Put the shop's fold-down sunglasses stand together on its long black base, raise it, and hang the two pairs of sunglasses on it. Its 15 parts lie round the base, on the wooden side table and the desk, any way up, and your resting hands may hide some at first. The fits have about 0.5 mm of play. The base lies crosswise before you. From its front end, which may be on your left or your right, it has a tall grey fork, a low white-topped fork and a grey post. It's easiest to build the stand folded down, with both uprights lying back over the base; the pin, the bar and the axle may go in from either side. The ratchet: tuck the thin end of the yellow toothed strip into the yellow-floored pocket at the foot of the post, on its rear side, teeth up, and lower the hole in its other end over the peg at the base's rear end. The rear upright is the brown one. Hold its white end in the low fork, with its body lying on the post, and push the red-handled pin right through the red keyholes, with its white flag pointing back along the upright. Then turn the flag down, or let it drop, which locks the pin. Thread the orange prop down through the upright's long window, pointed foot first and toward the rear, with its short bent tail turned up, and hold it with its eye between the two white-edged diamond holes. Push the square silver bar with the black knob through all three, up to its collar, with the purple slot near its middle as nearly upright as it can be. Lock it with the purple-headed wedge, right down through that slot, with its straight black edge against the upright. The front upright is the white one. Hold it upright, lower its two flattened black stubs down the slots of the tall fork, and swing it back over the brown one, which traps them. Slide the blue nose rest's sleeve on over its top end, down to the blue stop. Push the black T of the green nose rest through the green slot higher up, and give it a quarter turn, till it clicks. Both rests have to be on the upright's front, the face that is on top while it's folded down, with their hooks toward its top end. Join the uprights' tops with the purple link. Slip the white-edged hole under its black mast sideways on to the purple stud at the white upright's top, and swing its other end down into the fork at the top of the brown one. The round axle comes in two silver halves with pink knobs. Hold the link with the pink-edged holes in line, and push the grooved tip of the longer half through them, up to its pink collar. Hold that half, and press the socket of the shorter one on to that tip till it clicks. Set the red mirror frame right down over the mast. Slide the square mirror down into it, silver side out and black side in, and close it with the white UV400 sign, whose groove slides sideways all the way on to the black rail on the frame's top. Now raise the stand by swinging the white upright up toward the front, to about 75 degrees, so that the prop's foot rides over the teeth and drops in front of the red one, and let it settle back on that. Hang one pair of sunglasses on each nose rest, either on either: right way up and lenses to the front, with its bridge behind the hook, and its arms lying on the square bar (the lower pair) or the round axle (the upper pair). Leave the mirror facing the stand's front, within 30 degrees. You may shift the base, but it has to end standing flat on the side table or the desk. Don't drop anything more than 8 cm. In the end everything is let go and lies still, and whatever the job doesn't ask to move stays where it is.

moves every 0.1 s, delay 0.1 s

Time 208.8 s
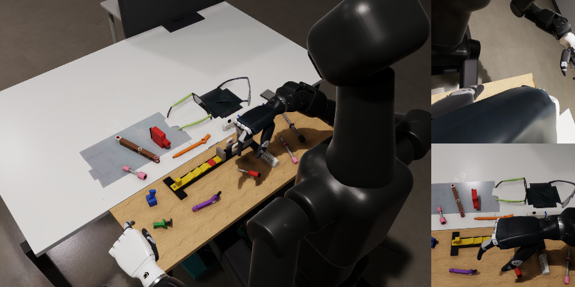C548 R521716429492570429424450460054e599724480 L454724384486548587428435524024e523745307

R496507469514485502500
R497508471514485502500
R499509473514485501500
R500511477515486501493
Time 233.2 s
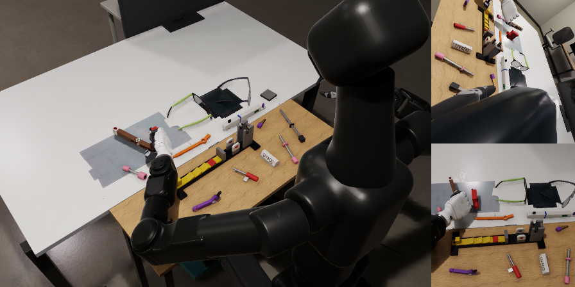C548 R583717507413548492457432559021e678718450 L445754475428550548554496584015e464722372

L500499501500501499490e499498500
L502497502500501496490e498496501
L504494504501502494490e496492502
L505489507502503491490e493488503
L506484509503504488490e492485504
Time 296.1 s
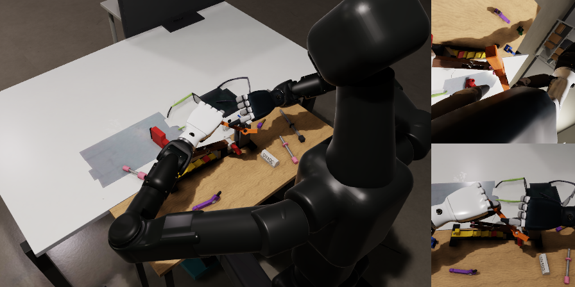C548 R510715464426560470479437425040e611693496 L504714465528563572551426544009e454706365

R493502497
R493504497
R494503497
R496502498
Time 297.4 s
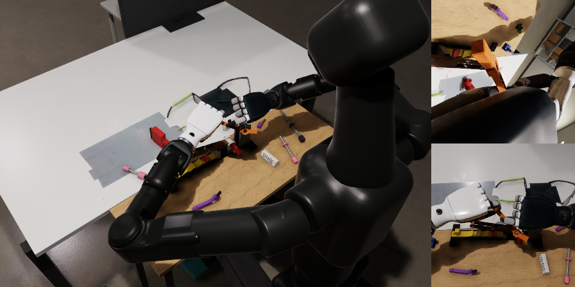C548 R507716463426560469480437425008e608693496 L504714465528563572551426544009e454706365

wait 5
L500500500500500500521
L500500500500500500521
L500500500500500500512
L500500500500500500505
hold
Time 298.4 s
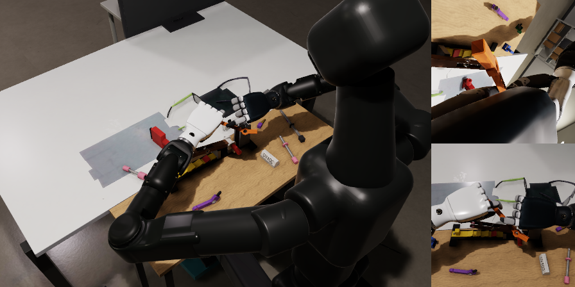C548 R507716463426560469480437425008e608693496 L504714465528563572551426544019e454705364

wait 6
L497493493
L493486486
L491484482
L490483481
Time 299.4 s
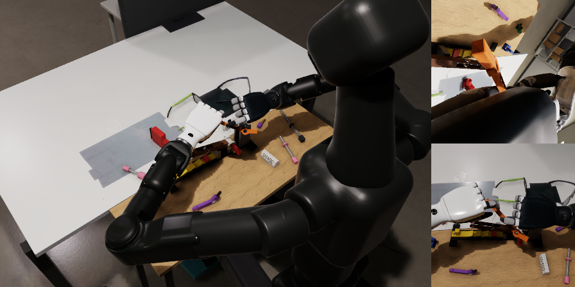C548 R507716463426560469480437425008e608693496 L502710461529563572551426544019e453703362

L494490488
L497496495
hold
hold
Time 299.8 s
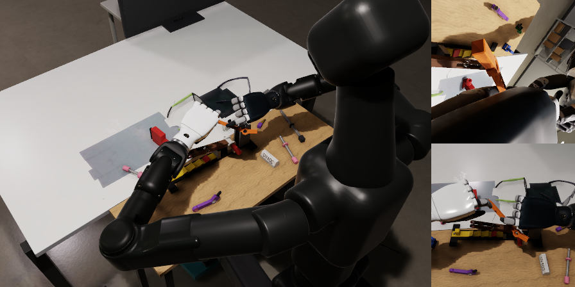C548 R507716463426560469480437425008e608693496 L501707458528563572551426544019e452701358

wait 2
L500500500500499499500e501502499
L500499500501498497500e502507498
L500497500501498494500e504514497
L500497499501497491500e507522495
L500497498501496488500e511529494
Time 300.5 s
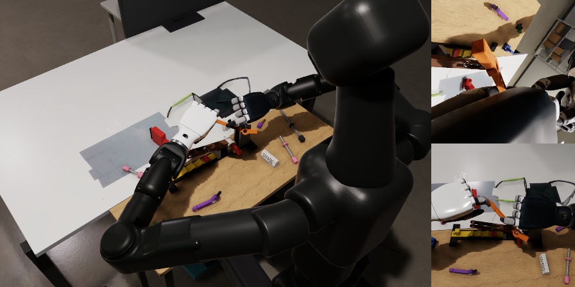C548 R507716463426560469480437425008e608693496 L500705457530560574544422545019e454706356

L499497495501495485500e515536491
L494498493502493483500e519540487
L488499490502491481500e523544483
L481502486501489480500e528545479
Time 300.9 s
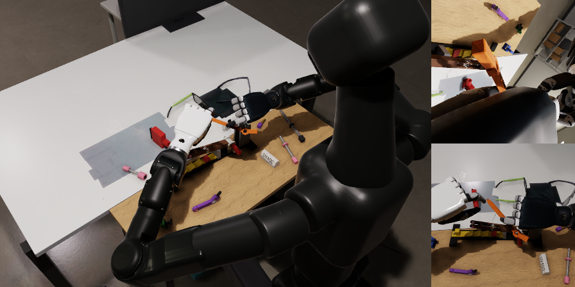C548 R507716463426560469480437425008e608693496 L497702455534552578525415546019e459717352

L475505482501487479500e533546475
L469509476501486479500e538545471
L464514469500484478500e543543467
L459518462499482478500e547539463
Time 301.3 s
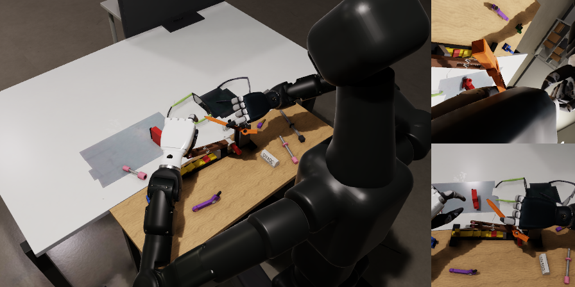C548 R507716463426560469480437425008e608693496 L483703445530541586490412546019e474734340

L457523455499480479500e551535461
L457527448498479481500e554529460
L460530442496479482500e556523459
L463531437496479484500e556517460
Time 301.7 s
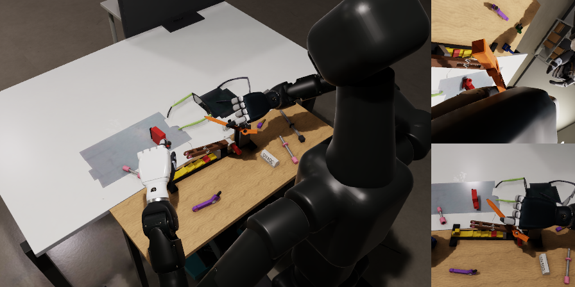C548 R507716463426560469480437425008e608693496 L468709428517538591462418542019e490743328

L467531433496478485500e557512462
L473530432495479487500e555507465
L480527434494481489500e551502468
L485523439494483490500e546498472
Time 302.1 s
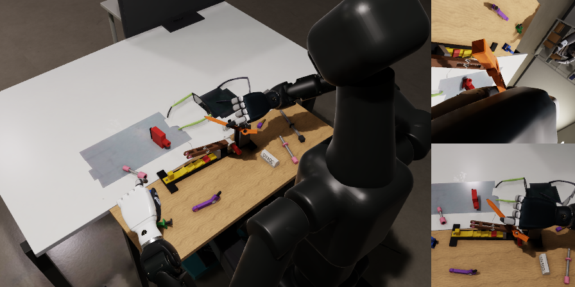C548 R507716463426560469480437425008e608693496 L457718404499542591440427533019e508746315

L490520445495485492500e540496477
L494516454495487494500e534496482
L497512465496490495500e527497487
L499507479498494497500e517498493
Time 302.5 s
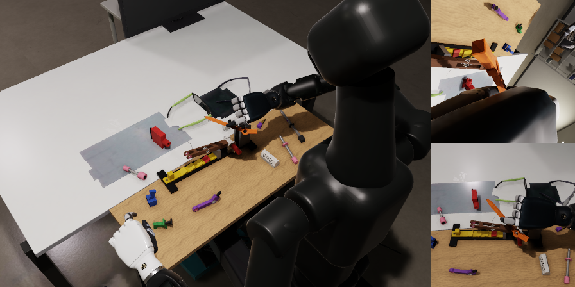C548 R507716463426560469480437425008e608693496 L454724386488548587429434527019e519745308

L500505490499497498500e509499497
L501503497
L501502499
L500502499
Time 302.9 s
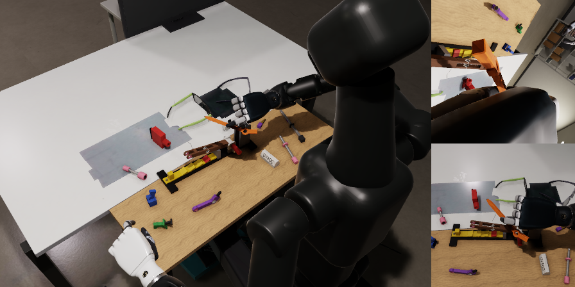C548 R507716463426560469480437425008e608693496 L454724384487549586428435526020e522744307

L500502499
L500502499
L500502499
hold
hold
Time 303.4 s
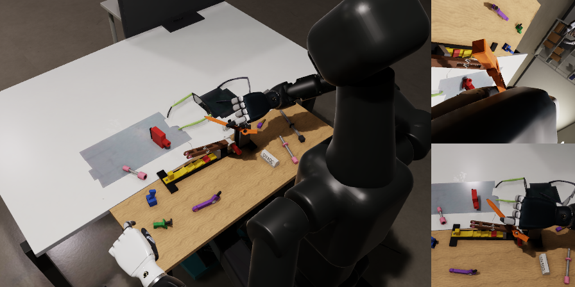C548 R507716463426560469480437425008e608693496 L454724384487549586428436525020e522744307

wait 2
R503512491506496499496
R506524482511491497496
R505520485508492497496
R505519485508492497496
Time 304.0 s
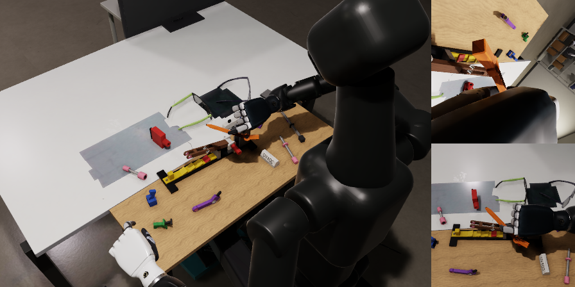C548 R509724458430565470485446417008e607693496 L454724384487549586428436525020e522744307

R508525484511490497496
R506520487508492497496e489492500
R507520488508492497496e488490500
R510525488512489497496
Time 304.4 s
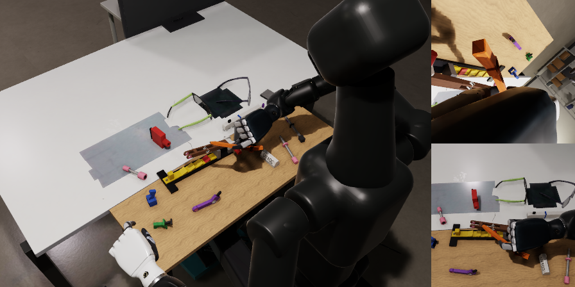C548 R513733452437572471494458409008e603692496 L454724384487549586428436525020e522744307

R507517491509492497496
R508518492508492497496
R513525491512489496496
R510519492508492497496
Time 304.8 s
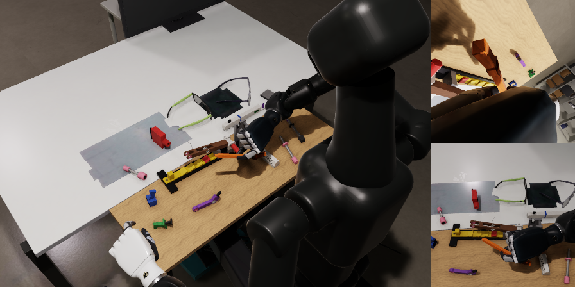C548 R517742449444579474504471404008e600690495 L454724384487549586428436525020e522744307

R511519493507492497496
R515524494511489496496e487491499
R511518495508492496496e487491499
R510516497508491497496
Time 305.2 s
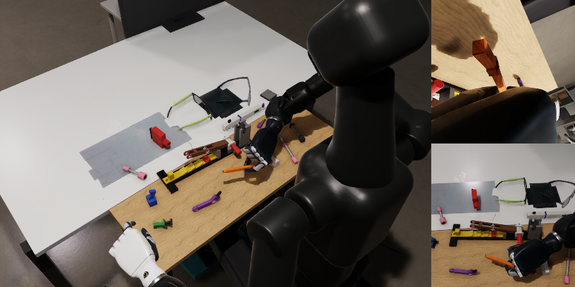C548 R523750447451584477512481403008e597689495 L454724384487549586428436525020e522744307

R513519499510489498496
R511516499507492497496
R510514499506494497496
R510515501507493498496
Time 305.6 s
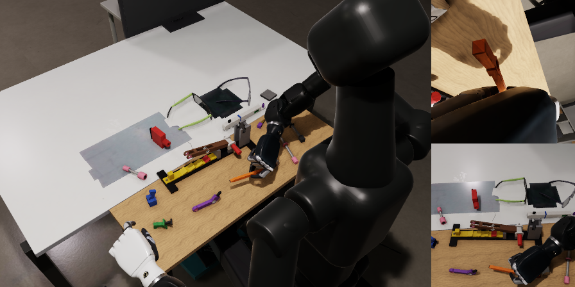C548 R527756447455587481523491403008e594687494 L454724384487549586428436525020e522744307

R511515501507493497496e489493498
R509512501505494498496e489492498
R504506500504496499496
R501505500
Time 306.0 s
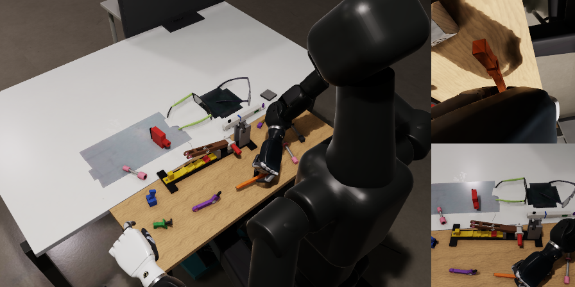C548 R531761447460590484530497405008e591686494 L454724384487549586428436525020e522744307

R500507500
R500508500
R501509499
R501509499
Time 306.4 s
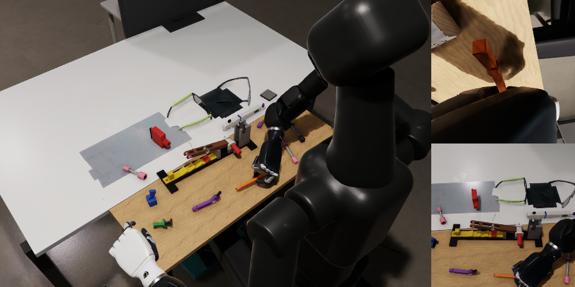C548 R531764447460590485531498405008e590687493 L454724384487549586428436525020e522744307

R501509499
R500506499
R500503499
hold
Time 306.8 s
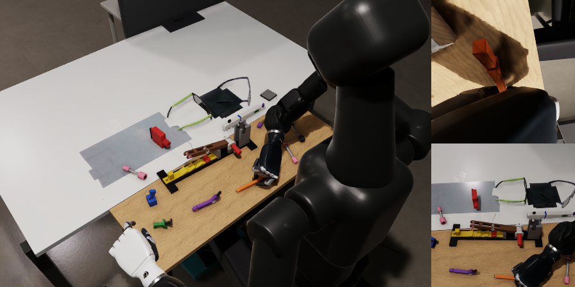C548 R531766447460590485531498405008e590688493 L454724384487549586428436525020e522744307

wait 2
R500500500500499500519
R500500500500499500519
R500500500500499500510
hold
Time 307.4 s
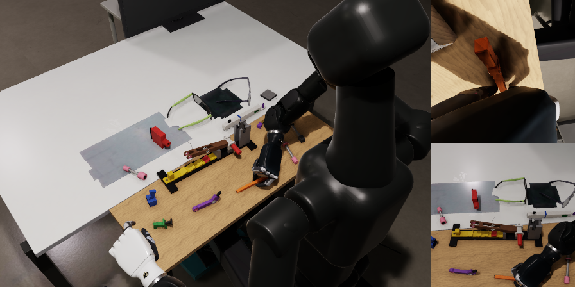C548 R531766447460590485531498405016e590688493 L454724384487549586428436525020e522744307

hold
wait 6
R503489502500501500500
R506477504
R502471510499507502500
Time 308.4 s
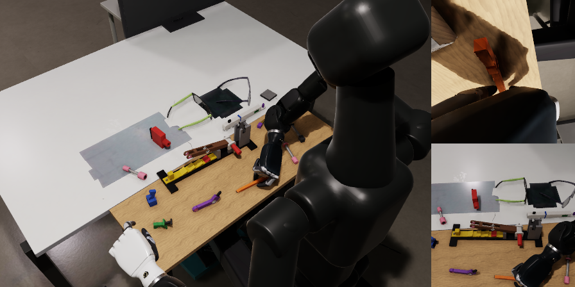C548 R533763447460590483532497405017e592686494 L454724384487549586428436525020e522744307

R495471514499513502500
R493473516497517502500
R493474517497518503500
R496477519497518502500
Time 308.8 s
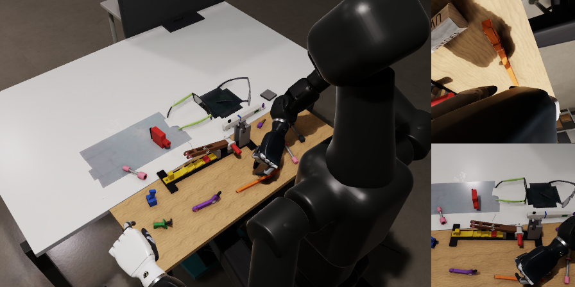C548 R529753452455588490512495401017e599681496 L454724384487549586428436525020e522744307

R498478520496518501500
R500480522496519501505
R502481523497519501505
R506484524497519500505
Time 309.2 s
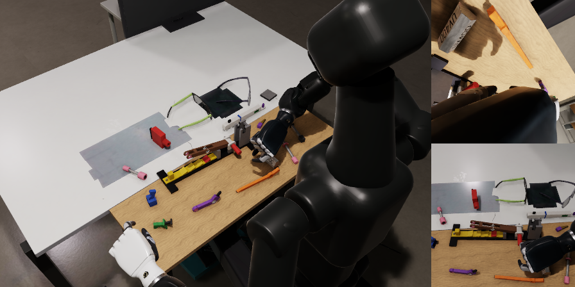C548 R528744461452588498483489402018e610677498 L454724384487549586428436525020e522744307

R508486525497519500500
R512489527497519499500
R515492527497519498500
R519496528497519497505
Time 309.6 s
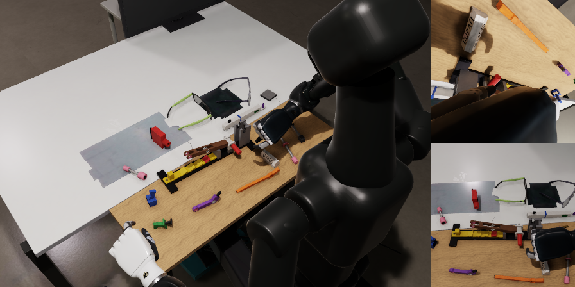C548 R532741472454589507459486410019e620675498 L454724384487549586428436525020e522744307

R521499528497519497505
R525504528497519496500
R528507527497518495500
R520506517498512496500
